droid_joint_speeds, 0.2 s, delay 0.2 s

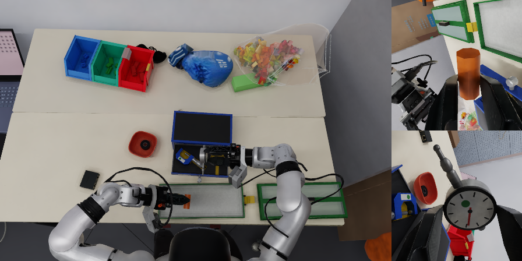R joints -98 -52 117 46 7 -79 -24, 316 -23 200, 6 98 -18, 28 16 95, 44. L joints -67 88 -62 -23 31 -49 1, 194 41 160, 3 -89 -46, 23 45 -86, 17. Camera 63 20 1018, 37 0 -93, 3 -100 2

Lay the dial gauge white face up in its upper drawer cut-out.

[-0.38, 0.20, 0.72, 0.03, 0.90, 0.05, 0.90, 1.00, -0.28, -0.14, -0.23, -0.04, -0.33, 0.13, -0.95, 1.00]
